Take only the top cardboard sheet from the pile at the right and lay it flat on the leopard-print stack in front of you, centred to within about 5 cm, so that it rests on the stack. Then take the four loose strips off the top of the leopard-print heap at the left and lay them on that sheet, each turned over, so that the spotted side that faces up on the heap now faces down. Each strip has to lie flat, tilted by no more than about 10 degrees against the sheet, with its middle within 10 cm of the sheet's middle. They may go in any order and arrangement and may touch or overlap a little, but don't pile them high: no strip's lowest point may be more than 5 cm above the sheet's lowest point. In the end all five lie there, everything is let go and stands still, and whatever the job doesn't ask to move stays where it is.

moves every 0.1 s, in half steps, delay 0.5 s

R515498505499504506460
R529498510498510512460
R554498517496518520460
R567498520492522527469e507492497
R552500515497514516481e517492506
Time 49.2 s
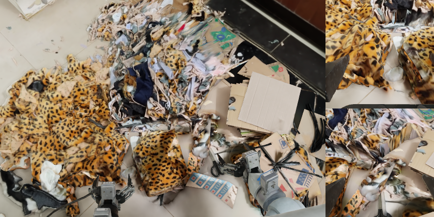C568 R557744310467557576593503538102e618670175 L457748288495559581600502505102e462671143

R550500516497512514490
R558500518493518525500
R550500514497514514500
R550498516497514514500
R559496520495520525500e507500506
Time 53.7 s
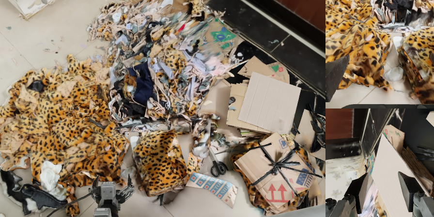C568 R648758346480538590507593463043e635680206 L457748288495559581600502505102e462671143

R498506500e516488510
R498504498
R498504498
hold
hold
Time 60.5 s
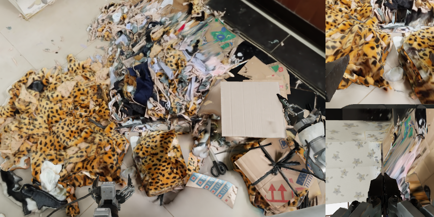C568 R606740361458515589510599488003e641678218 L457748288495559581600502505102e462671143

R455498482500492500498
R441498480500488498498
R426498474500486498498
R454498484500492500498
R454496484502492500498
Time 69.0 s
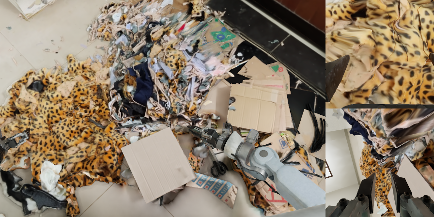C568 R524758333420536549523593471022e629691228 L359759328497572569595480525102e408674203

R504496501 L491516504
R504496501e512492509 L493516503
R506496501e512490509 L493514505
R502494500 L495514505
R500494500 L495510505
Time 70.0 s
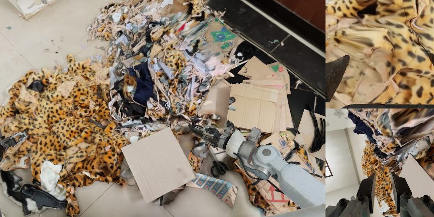C568 R524755333420536549524593471022e633688230 L354769331497573569595480526102e408675214

hold
L500506500
L498512502500502500500
L498516500
L498516498
L502516498
L502510500
L502508500
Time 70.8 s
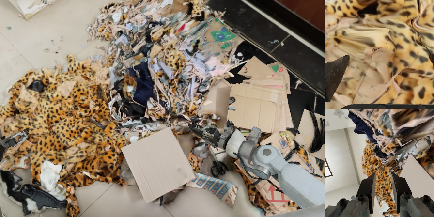C568 R524754333420536548524593471022e633688230 L354770331497572569595480525102e408676216

L500510500
L502510498
L502504498
L498500500
hold
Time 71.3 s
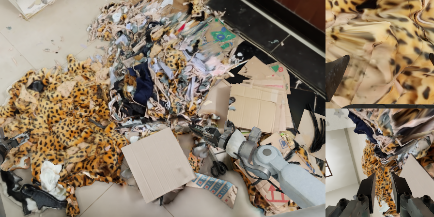C568 R524754333420536548524593471022e633688230 L354773331497573569595480525102e409677218

L498500500500500500460
L500500500500500500460
L500500500500500500467
L500500500500500500485
L500500500500500500485
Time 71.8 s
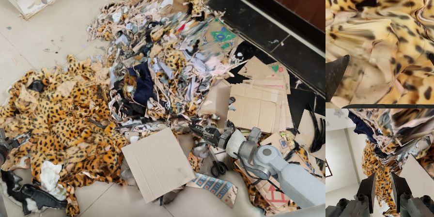C568 R524754333420536548524593471022e633688230 L354774331497573569595480525102e410677219

L500500500500500500485
hold
hold
hold
hold
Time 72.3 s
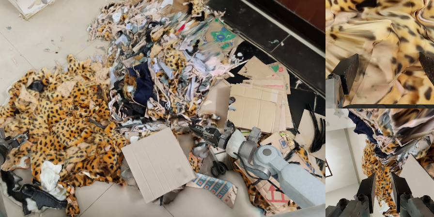C568 R524754333420536548524593471022e633688230 L354774331497572569595480525076e409677219

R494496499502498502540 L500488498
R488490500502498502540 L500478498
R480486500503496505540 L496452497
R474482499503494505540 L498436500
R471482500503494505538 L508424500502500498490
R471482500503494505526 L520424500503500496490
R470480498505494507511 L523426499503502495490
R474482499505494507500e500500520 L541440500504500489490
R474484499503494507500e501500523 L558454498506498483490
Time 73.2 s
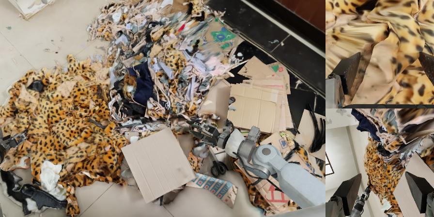C568 R522752333418533547522594473069e632688230 L354769330497573568595480525075e408675214

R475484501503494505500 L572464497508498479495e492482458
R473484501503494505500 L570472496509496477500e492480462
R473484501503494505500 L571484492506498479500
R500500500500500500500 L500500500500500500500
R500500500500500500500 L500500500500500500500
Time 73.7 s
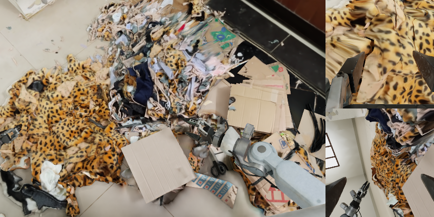C568 R516748333415528544519595477100e631689233 L360752330502571570593472526063e405670204

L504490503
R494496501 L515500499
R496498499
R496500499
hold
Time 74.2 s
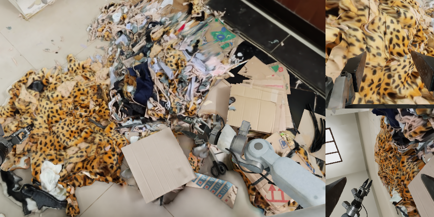C568 R512745333413525542517596479100e630690236 L372748329509567573588460526061e404669197

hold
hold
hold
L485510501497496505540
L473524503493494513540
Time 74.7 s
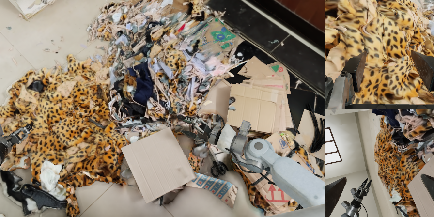C568 R512745333412525542517596479100e630690236 L373748329510567574587458526061e405669197

L460538504490492520531
L454546505487490522512e494500527
L460540504490490518500e492494527
L467536501493494513500
L475534501496498507500
L480532500
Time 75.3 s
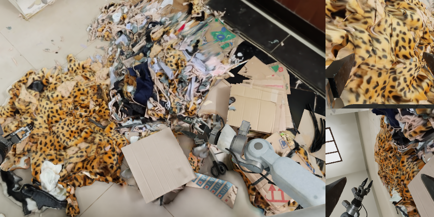C568 R512745333412525541517596479100e630690236 L369751330503570572589465530094e405670198

L482526500498498502500
L482520500
L487514501497498504500e493492515
L490514500e492490511
L490514500
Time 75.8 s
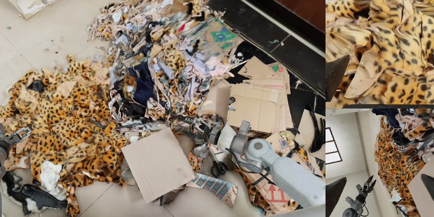C568 R512745333412525541517596479100e630690236 L361760330490573567590478537101e405671204

L488514498
L490514500500500502500
L494508499
hold
hold
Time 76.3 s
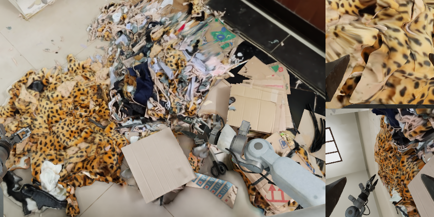C568 R512745333412525541517596479100e630690236 L358765331488574566590480539101e405671207

hold
hold
L498506500500506500481
L500512500502512500481
L495516497502504500485
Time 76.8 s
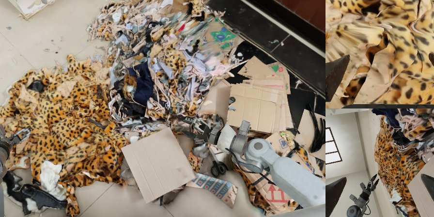C568 R512745333412525541517596479100e630690236 L356767331488575565590481539101e405672209

L495518495498496500500
L502518498
L504514501
L502514500
L502516498
L502514500
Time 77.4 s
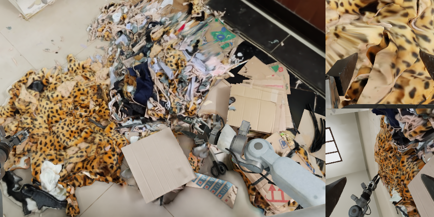C568 R512745333412525541517596479100e630690236 L356769331490574567592481535082e405672211

L502514498
L502506500
hold
hold
hold
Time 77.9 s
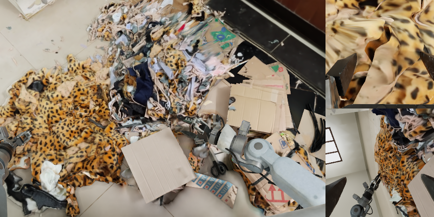C568 R512745333412525541517596479100e630690236 L357772331490574566591481536082e406673212

L502502500
L502504500
hold
hold
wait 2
L500500500500500500478
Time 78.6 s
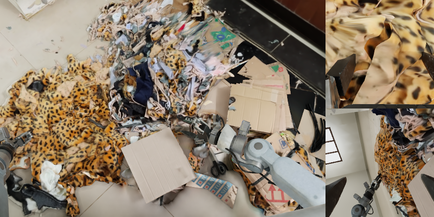C568 R512745333412525541517596479100e630690236 L357773331490574566591481536082e407674212

L500500500500500500478
L500500500500500500484
L500500500500500500485
L500500500500500500485
L500500500500500500485
hold
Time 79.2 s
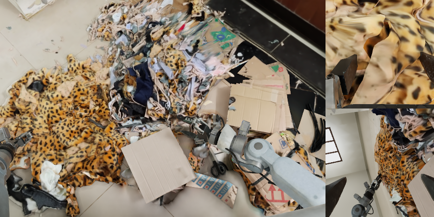C568 R512745333412525541517596479100e630690236 L357774331490574566591481536077e407674212

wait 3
R496496499 L500488500
R492494500502498502500 L500478500
R486488499 L498454498
R484488501501496504500 L499438496
R480486500503496505500e503496523 L509426498502502498490
R481486502503496505500e507494526 L521426498503502495490
R484490499 L525430497503500495490
R486490499502496502500 L544444497506500489490
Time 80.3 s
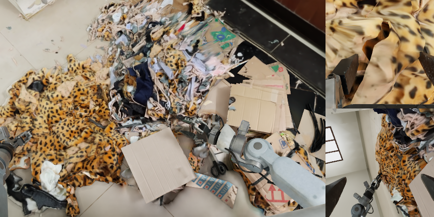C568 R511744333412524541517596479100e630690237 L358771330490575566591480536076e406673211

R484488499503496505500 L562458497508500481490e487468465
R482486500503496505500 L569468494506498479490e488468469
R482488500502496502500e501496523 L569476494506498481490
R482486500504496503500e505494526 L577484495509500477490
R485488501504496503500 L573488495509500477490
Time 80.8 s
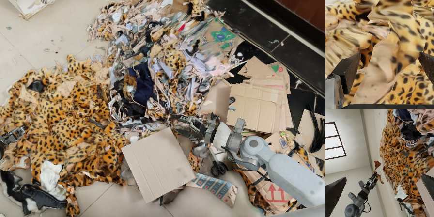C568 R506741333410520538514597482100e630690241 L361754330493573568590476536076e401665202

R485490501501496504500 L573486495509498477490
R484488501501496504500 L576484497509498475490e501490478
R482488500503498505500 L575488495509498477490e500490480
R482488500504498503500e500496520 L573488493508500479490
R482490500502496502500e501494525 L577488493509500477490
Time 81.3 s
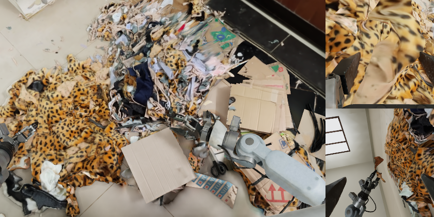C568 R502737332408516536511598485100e629690244 L378748329505568573583456535076e400661194

R484488501502496502500 L574486497509498475490
R484490501501496504500 L574486497509498475490
R482490500 L575484495509498475490
R483490503504498503500 L573486495509498477490
R481490502504498503500e497496524 L572486497509498477490
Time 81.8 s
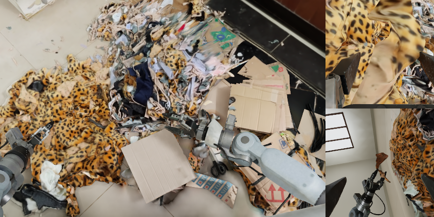C568 R497734332406512533508599487100e627691247 L396744328517560579571437532076e402660189

R481492502502496502500e496496528 L576484497509498475490
R484492501502496502500 L574484497509498475490
R483492505 L572484497509498477490
R479494502502498502500 L573484495509498477490
R481494502 L575484495509498475490
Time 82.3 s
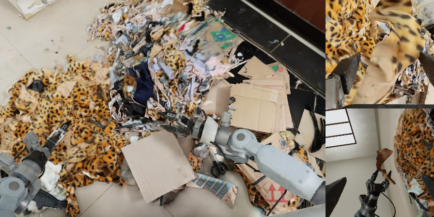C568 R493731332405508531505599489100e625692250 L414741327526548583555422528076e406664184

R481496504502498502500e493498523 L575486495509498475490
R479496504e493498525 L575486495509498475490
R481498504 L573486495509498477490
R480498506 L573486495509498477490
R478500506 L575484495509498475490
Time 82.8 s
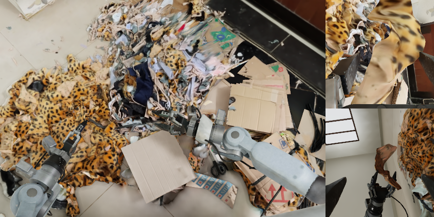C568 R488729333404506529503599490100e623692254 L432737327533535588537410522076e412671180

R480500508500498500500 L575486495507500475490e550536488
R480502506 L574488499507500477490e553538491
R482504509 L571486502508498479490
R480504506 L569488504508498483490
R489504504e495496515 L547492501504498489490
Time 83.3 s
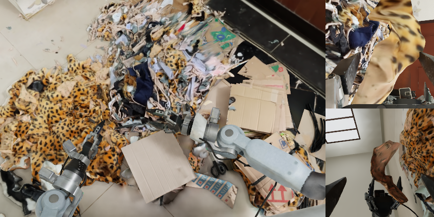C568 R483728334404504528502600491100e621693258 L450734326537520591517403514076e421678176

R491502504e499494516 L535494507503500495490
R493504503 L532496511
R493502505 L534496511
R493502505 L529496510500500498490
R493502503 L523496509
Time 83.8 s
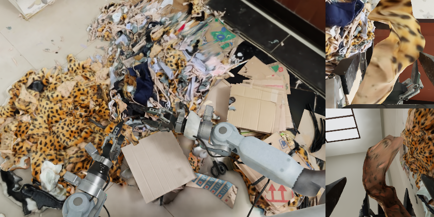C568 R478728335404504527501600491100e617694260 L468731326538508592499400509075e432686175

R495502503 L517498506
R496502501 L515498505
R497502504 L515498505
R498502502 L517498506
R498502502 L515498505500500498490
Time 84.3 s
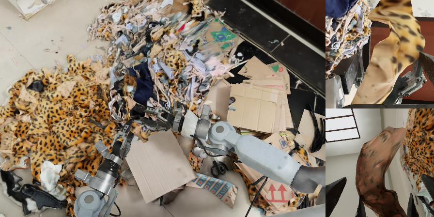C568 R476728336404504527502600491100e616694263 L475731329538506592497400507075e436689176

Re502494511 L509498504
Re502494511
hold
hold
hold
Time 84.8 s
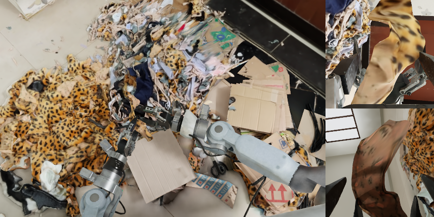C568 R475728336404504527502600491100e615694263 L479731330538505592497400507075e438690177

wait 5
R500500502500500500463
R500500502500500500463
R498500500500500500472
R498502498500500500485 L502494500
R498502498500500500485 L502494500
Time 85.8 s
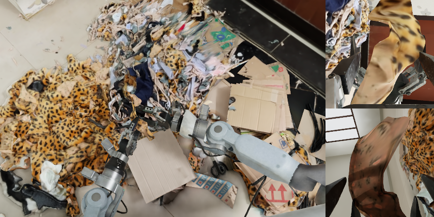C568 R475728336404504527502600491100e615693264 L480730330538505592496400507075e438691178

R500502500500500500485 L502496498
L502496498
L502496500
L502496500
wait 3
L502498500500500500527
L502498500500500500527
L500500498500500500522
L496510499498500500506
L494512499
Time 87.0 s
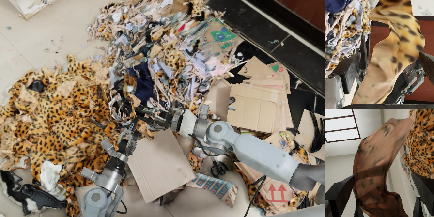C568 R475728336404504527501600491079e615693264 L479731330538506592497400507075e438691178

L496508499
L496504499
L484502489
L472502476
R501502494504498499490 L454502468498500508500
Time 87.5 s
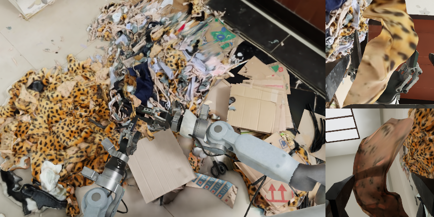C568 R475729336404504527502600491079e615693264 L480730330539504592496400507101e438691177

R502504488507496495490 L439504467500502512500
R504506489507496493490 L442502474500504512500
R512512480515492489490 L444510495497506522500
R517520467524486483490 L442514513495508532500
R520524461527484479490 L434514523497508536500
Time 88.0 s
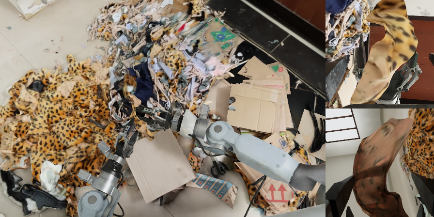C568 R475729336404504527502600491079e615693264 L476731327539506592497400508101e436689176

R518520461526484481490 L435512525499510536500e464486527
R516520460526484481490 L437516526497510536500e468488528
R516522460526484481490 L435514527497508534500
R516522460528484481490 L437514528497508534500
R519522459528484481490 L437516526497508536500
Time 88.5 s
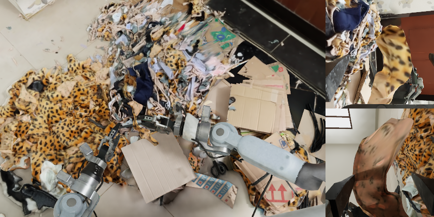C568 R477733330403511520513599506079e619691265 L462733325541516590517402509101e426681175

R519522459527484479490 L438516524497508536500
R519522459527484479490 L440516524497510536500
R516518460526484481490 L440518524495510534500
R517520459526484481490 L437516526495508534500
R516520460526484481490 L437516526497508536500
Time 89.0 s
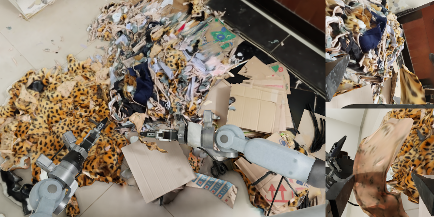C568 R481739319404525510527591532079e625686267 L446737331541532586548413509101e417677183

R517520459526484481490e515490495 L439516526497508536500
R519520459526484481490e514492493 L438518524497508534500
R517522457524484481490 L438516524497510534500
R519522457526484481490 L438516524495510536500
R517522457526484481490 L439514526495508536500
